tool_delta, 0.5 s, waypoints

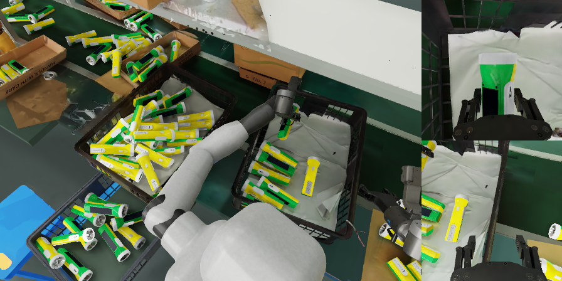R 517 788 330, 17 64 75, 98 0 -21, 62. L 346 914 712, 36 84 41, 89 -17 -42, 48. Camera 1030, 1 84 54, 100 -1 0

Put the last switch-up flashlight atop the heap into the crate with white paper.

R499499501501499500501 L460489563502492495470
